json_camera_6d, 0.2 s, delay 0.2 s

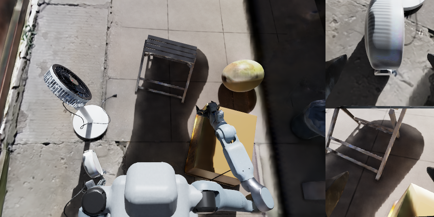R 254 -33 1479, -26 -55 79, 96 -26 13, 101. L -424 417 1440, -32 -42 85, 91 -39 15, 100. Camera 1749, 5 -34 -94
{"right": {"position": [0.254, -0.033, 1.479], "rotation": [-0.129, -0.794, -0.594, 0.957, -0.256, 0.134], "gripper": 0.101}, "left": {"position": [-0.424, 0.417, 1.440], "rotation": [-0.263, -0.818, -0.511, 0.909, -0.388, 0.154], "gripper": 0.100}}

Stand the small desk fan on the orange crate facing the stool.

{"right": {"position": [0.254, -0.033, 1.479], "rotation": [-0.129, -0.794, -0.594, 0.957, -0.256, 0.134], "gripper": 0.101}, "left": {"position": [-0.433, 0.411, 1.468], "rotation": [-0.257, -0.819, -0.513, 0.909, -0.385, 0.160], "gripper": 0.101}}
